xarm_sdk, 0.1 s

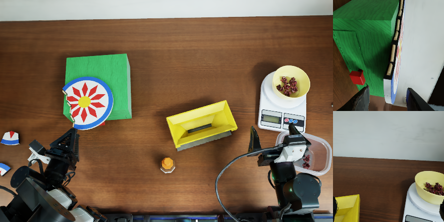R 243 -233 190, 99 7 -7, 7 -100 0, 95. L 256 330 100, 95 -24 -19, 18 -4 98, 39. Camera 28 40 906, 35 1 -94, -1 -100 -1
right.set_servo_cartesian([243.3, -233.4, 190.5, 176.1, -86.0, 8.1])
right.set_gripper_position(846)
left.set_servo_cartesian([256.4, 329.9, 100.4, 100.8, 0.3, 75.9])
left.set_gripper_position(344)

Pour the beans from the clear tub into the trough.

right.set_servo_cartesian([243.3, -233.4, 190.7, 176.2, -86.1, 8.0])
left.set_servo_cartesian([257.5, 326.8, 102.7, 100.3, 0.6, 74.8])
left.set_gripper_position(343)
